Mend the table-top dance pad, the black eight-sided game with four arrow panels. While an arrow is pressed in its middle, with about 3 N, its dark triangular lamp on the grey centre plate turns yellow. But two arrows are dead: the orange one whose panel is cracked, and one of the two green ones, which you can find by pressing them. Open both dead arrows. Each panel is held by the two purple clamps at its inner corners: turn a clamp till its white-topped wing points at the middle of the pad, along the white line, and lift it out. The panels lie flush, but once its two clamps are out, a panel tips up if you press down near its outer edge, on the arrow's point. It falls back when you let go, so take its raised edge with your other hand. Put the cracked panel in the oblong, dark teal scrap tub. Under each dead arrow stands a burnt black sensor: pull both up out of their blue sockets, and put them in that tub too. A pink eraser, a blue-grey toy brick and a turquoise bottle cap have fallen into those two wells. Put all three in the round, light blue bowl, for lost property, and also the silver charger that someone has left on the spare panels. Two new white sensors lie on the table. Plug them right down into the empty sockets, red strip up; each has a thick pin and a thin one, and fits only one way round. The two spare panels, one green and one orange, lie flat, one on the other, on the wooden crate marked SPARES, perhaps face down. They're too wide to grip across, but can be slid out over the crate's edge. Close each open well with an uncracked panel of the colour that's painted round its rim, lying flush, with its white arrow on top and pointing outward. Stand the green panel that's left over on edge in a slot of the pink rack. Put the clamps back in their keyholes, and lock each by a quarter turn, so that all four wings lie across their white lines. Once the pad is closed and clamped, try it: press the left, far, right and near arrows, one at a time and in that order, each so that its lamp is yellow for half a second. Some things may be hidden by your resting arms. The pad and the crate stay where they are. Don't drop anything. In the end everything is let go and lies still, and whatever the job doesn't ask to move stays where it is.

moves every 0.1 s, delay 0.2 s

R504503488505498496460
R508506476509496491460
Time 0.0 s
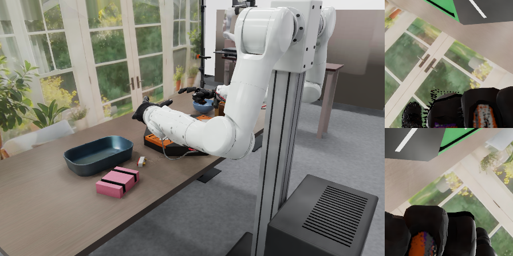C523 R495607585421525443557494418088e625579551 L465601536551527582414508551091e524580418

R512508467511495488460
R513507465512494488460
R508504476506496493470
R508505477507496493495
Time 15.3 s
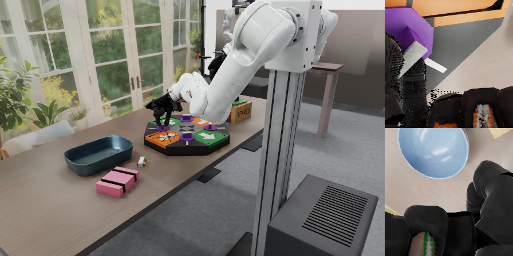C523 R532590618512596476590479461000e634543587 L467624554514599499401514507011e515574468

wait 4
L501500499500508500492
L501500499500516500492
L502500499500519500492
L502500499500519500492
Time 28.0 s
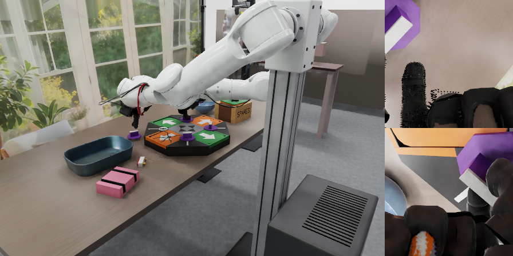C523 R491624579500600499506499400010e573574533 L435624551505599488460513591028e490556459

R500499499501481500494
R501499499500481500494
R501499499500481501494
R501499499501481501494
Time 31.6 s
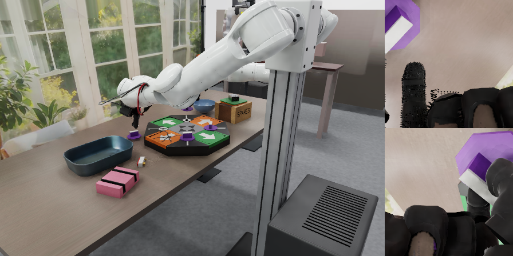C523 R492616598501600498600499505010e603566574 L435624551505599488460513591028e490556459

R500514528
R501515529
R499516515
R498517505
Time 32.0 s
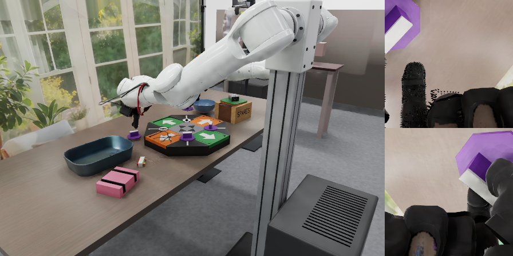C523 R493621609501600499600499505010e599562578 L435624551505599488460513591028e490556459

R499517500
R499513500
R499510500
R499506500
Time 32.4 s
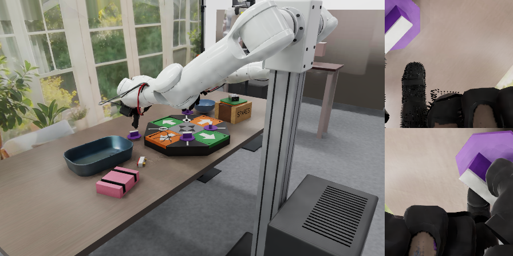C523 R493627612501600499600499504010e596561578 L435624551505599488460513591028e490556459

R499505500
R498506501
R498507500
R499507500
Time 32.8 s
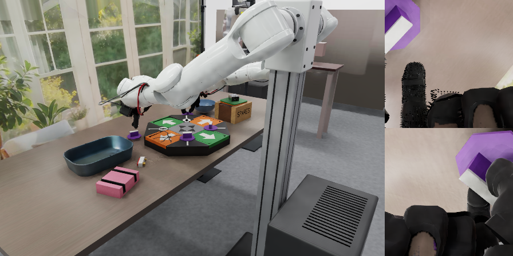C523 R493630612501600499600499504010e594561577 L435624551505599488460513591028e490556459

R499506500
R499503500
hold
R498499500
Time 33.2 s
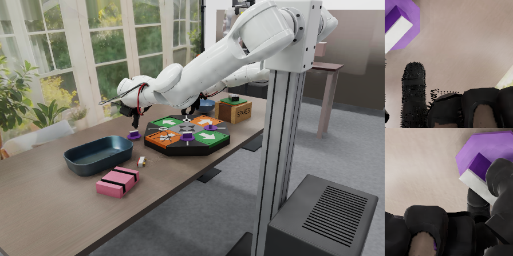C523 R493633612502600499600498504010e593561577 L435624551505599488460513591028e490556458

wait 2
R499499501500500500525 L511494495501501500507
R499499501500500500525 L522489490501502500507
R499499500500500500515 L529487488502503500500
L532486489503504501500
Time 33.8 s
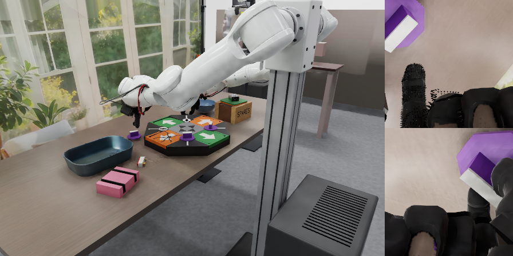C523 R493633612502600499600499504021e593561577 L437622549505599489461512591032e490557454

L532486488502504501500
L520492493
R500495499 L520492493502502500500
R500489500 L527490489502502500500
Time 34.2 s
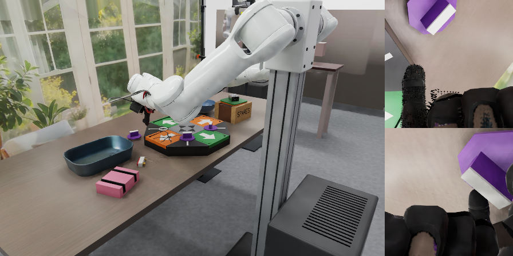C523 R493633612502600499600498504028e593561577 L449617545504599491465510593033e491561441

R501486501 L534489487502504500500
R502492502 L522493492
R501492501 L521496491501502501500
R502490501 L528495488502502501500
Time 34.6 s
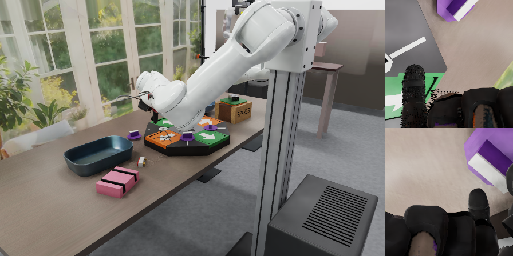C523 R492629612502600499600499504028e594561577 L459613541503600493468508594033e493562432

R501486502 L536495486502504500500
R502492502 L523497491
R502497501 L522500491501502500500
R502501501 L528501488502503501500
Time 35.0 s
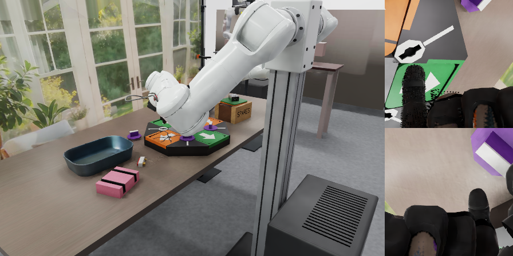C523 R492625612502600499600499504028e595560578 L469611537502600495471506596033e495563424

R502501501 L535503485502504500500
R501501501 L525502491
L523504491501503500500
L525505490
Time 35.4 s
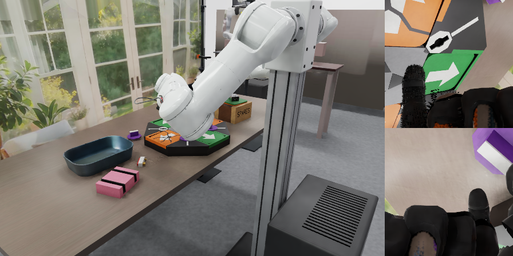C523 R492624612501600499600499504028e596560578 L480611532501600497475503597033e498563417

L528507489501503500500
L523505491
Re502496504 L516504494
Re502496504 L513503496500502500500
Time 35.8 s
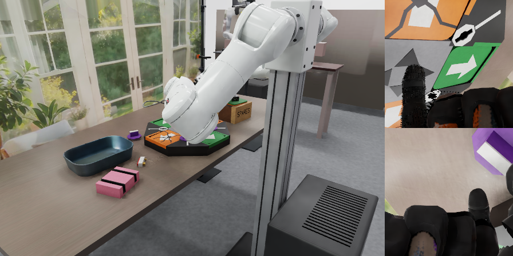C523 R492624612502600499600498504028e596560578 L488613529500600499477501597033e500562412

R502500503 L511503495
R501499503 L511502496
R501499502 L510502497501501500500
L509502497
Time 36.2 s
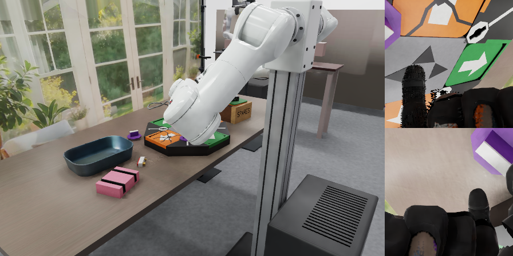C523 R492625612502600499600498504028e596560579 L493614527500600499479501598033e501562410

L509502497
L509502497501501499500
L506502497
L503501498
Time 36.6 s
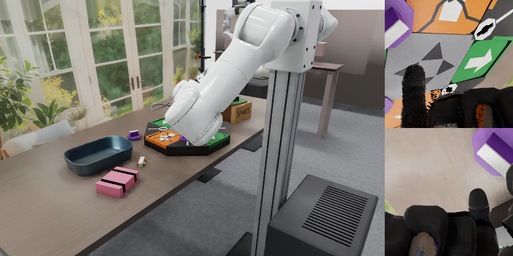C523 R492624612502600499600498504028e596559579 L496614526500600500480500598033e502562409

L502500500
L502500501
L502500501
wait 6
L500507501500501500500
L499513501
L498515500499501500500
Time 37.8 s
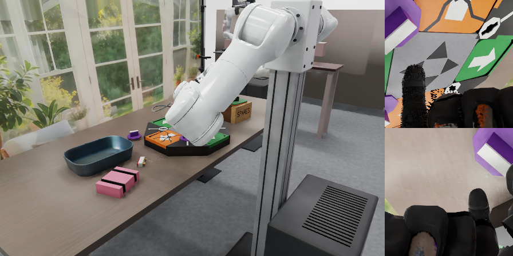C523 R492624612502600499600498504028e596559579 L497615525500600501481500598034e502562408

L498512501
L498510501
L499508500
L499508499
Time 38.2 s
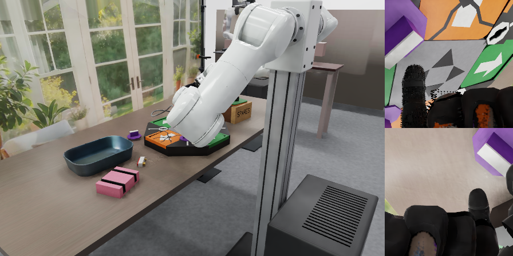C523 R492624612502600499600498504028e596559579 L497620526500600500482500598034e503563409

L499508500
L499509500
L500506500
L500503499
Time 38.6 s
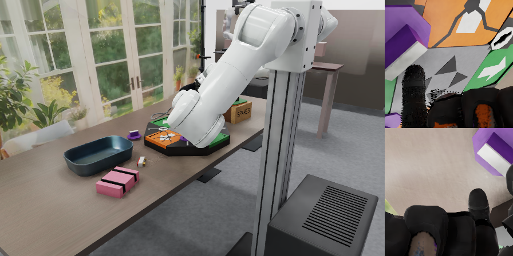C523 R492624612502600499600498504028e596559579 L496623526500600500482500598034e503564410

hold
hold
hold
L499500499500500500465
L499500499500500500465
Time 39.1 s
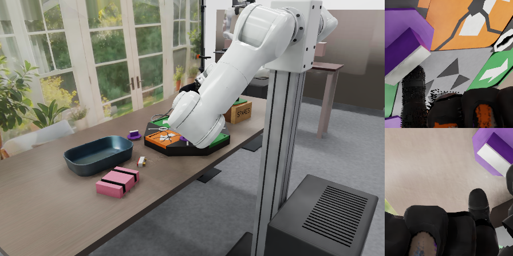C523 R492624612502600499600498504028e596559579 L497624526500600500482500598034e503564410

L499501499499500500493
L499501499499500500493
L499501499500500500493
hold
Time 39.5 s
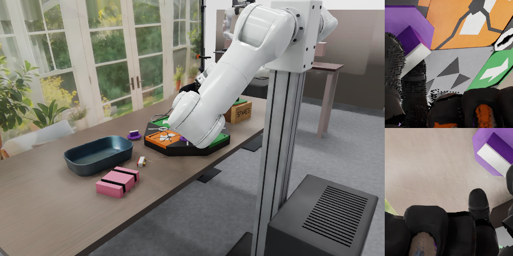C523 R492624612502600499600498504028e596559579 L497624526500600500482500598010e503564410

hold
hold
hold
hold
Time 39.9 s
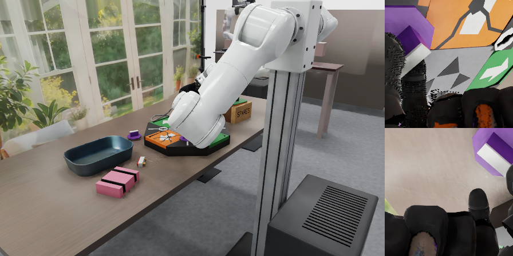C523 R492624612502600499600498504028e596559579 L497624526501600501482499598010e504564410

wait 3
L499500500499493500493
L498500500499485500493
L499500500500482501493
L499500500500482501493
L499500500499482500493
L498500500499482500493
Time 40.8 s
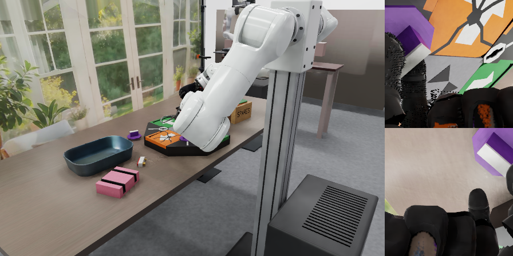C523 R492624612502600499600498504028e596559579 L497624527500600501463499593010e507567410

L498500500500482500493
L498500500500482500493
L498500499500482500493
L498500499500482500493
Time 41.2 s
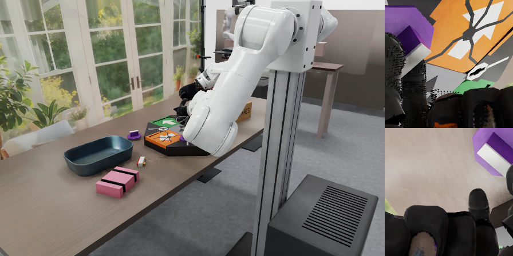C523 R492624612502600499600498504028e596559579 L496624527500600500440500580010e513573414

L498501500500482500493
L497501500499481499493
L497500500499481499493
L498500499500482500493
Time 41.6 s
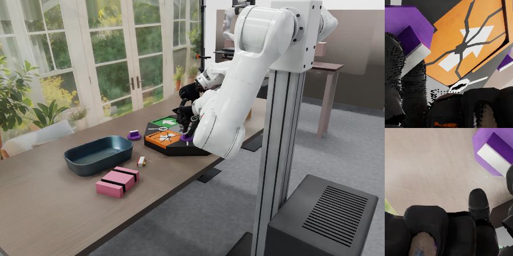C523 R492624612502600499600498504028e596559579 L496624527500600501422499562010e519578419

L498501499500482500493
L497501499500482500493
L497501499500481500493
L498501499499481499493
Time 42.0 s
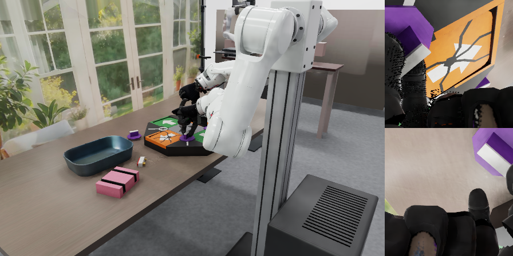C523 R492624612502600499600498504028e596559579 L496624527500600501408500540010e525582427

L497501499499482499493
L497501499500482499493e534508524
L497501499500481499493e541506525
L498501498500480499493
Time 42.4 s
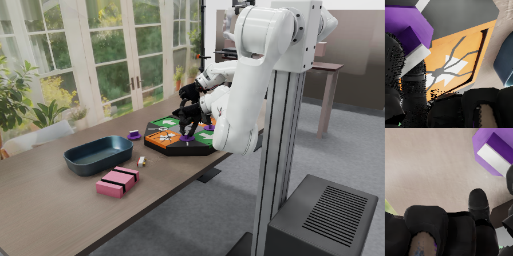C523 R492624612502600499600498504028e596559579 L495624527499600500401499515010e533585436

L498501499500488499493
L498501499500497499493e509500505
L499501499e506500501
L499501498
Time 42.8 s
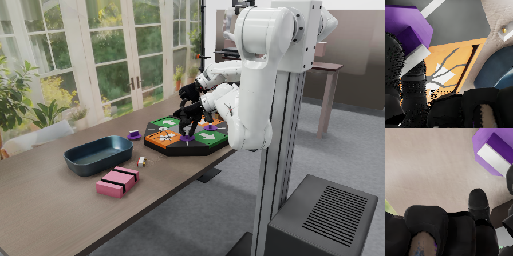C523 R492624612502600499600498504028e596559579 L495624527500600500400500496010e543587444

L499501498
L499501498
L499501498
L499501499
L499501498500495500493
L498501498500491500493
L499501498499494499493e517499510
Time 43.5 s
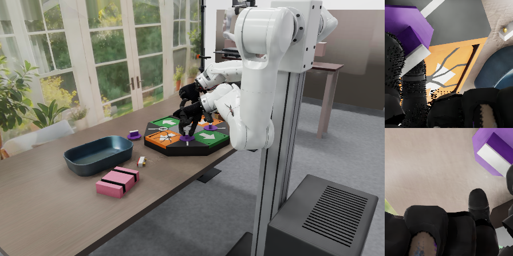C523 R492624612502600499600498504028e596559579 L495624527500600501400500495010e545587445

L499501499e513499505
L499494498
L499486498
L499475494e523498502
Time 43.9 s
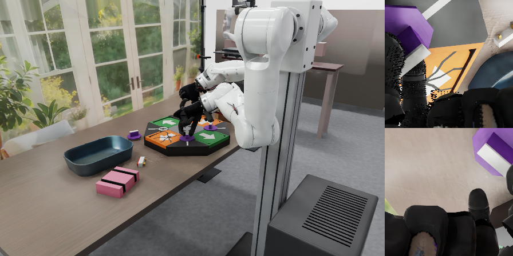C523 R492624612502600499600498504028e596559579 L495624527500600500401500489010e550586448

L499469490e531497500
L503483478
L502496469502499501493
L501502464e524496469
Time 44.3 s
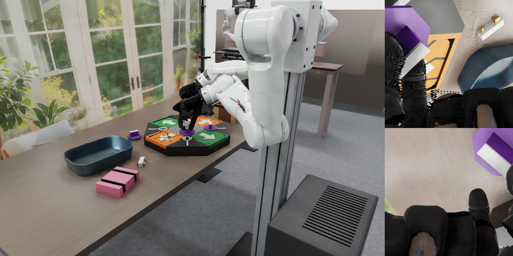C523 R492624612502600499600498504028e596559579 L495615523500600499401500489010e557585447

L501500478e526495485
L503502476
L501501470
L500502463
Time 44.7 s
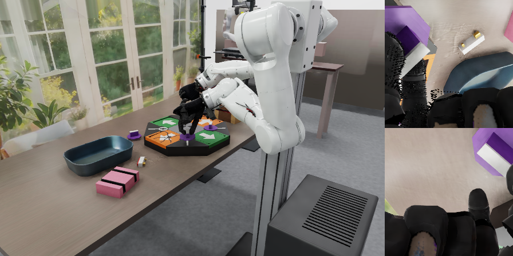C523 R492624612502600499600498504028e596559579 L496616511499600499401499489010e564584437

L500500477e511494480
L500506479500500502493e510493481
L501513476
L501514474
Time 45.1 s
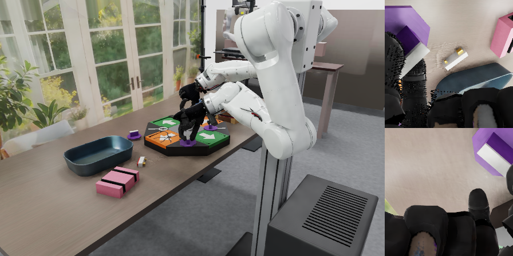C523 R492624612502600499600498504028e596559579 L496617500498600500401498489010e567582427

L499514486
L498516496
L499516499
L498512500
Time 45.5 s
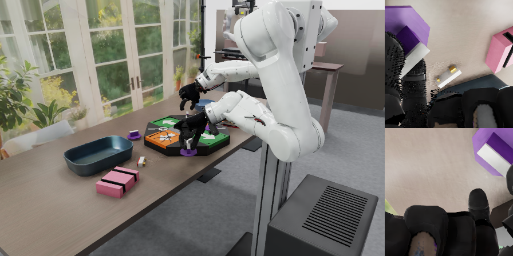C523 R492624612502600499600498504028e596559579 L497624493498600499401498489010e568580419

L498508500
L498504501
L498503501
L497504502e505500505
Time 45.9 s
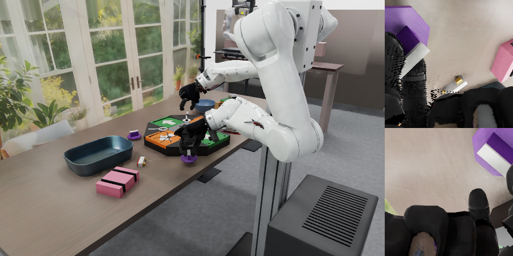C523 R492624612502600499600498504028e596559579 L497629492498600499401498489010e567580418

L497505501e506500505
L500506501
L499505501
L499502501
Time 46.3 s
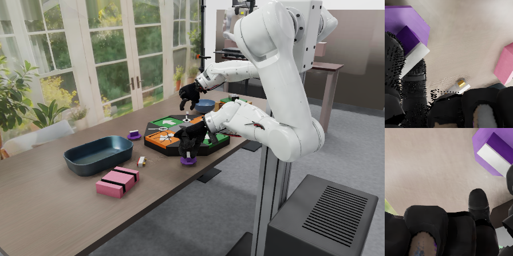C523 R492624612502600499600498504028e596559579 L497632492498600499401498489010e568580419

hold
hold
hold
R496489493499500498540 L500500501500499500524
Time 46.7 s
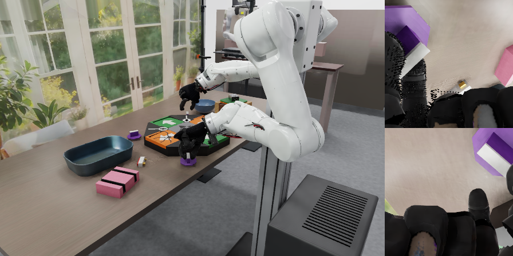C523 R492624612502600499600498504028e596559579 L497633492497600499401497489009e568580419

R491478485498500495540 L500500501500499500524
R483475477498500494535 L500500501500500499514
R479478472497500493521 L499498501
R478481469497499494509 L498498501
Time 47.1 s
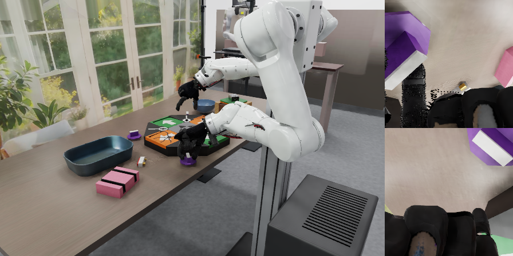C523 R492620609508600497600492503072e595559579 L497633492498600499401497489027e569580420

R479494472497499494500e477494496 L498487502e509498504
R481507474497500494500e475492495 L498475503e512497504
R490509487500500495500 L497472514503503503500
R495502494 L495474525504507505500
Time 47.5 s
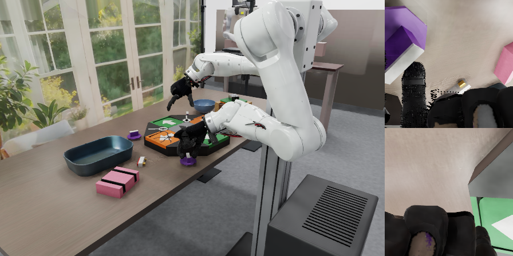C523 R485617597518598492598482503086e587558577 L497630492498600498401498489027e570580420

R498499500 L496479525503507505500
L494482528503508506500
L494484533503510506500
Re501494506 L494485533503510506500
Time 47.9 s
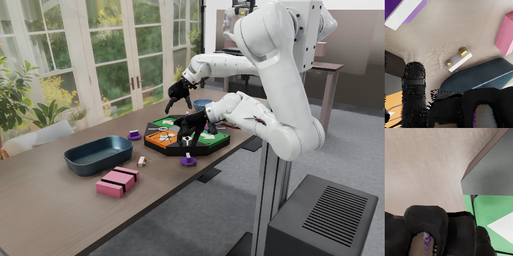C523 R483618595521597492598479503086e584557576 L495622500492600501400492497027e569580422

Re501493506 L494486534503511506500
R501499504 L494486535503511507500
R501499502 L494487532503510507500
L494489533503511506500
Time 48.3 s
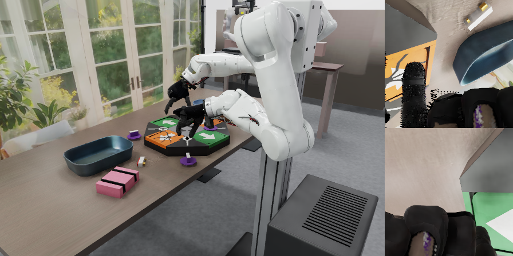C523 R483618595521597492598479504086e584556577 L493617513484599506402483512027e564583425

L494490536503511507500
L494491532503510506500
L495494532503510506500
Re501495505 L493495535503511508500
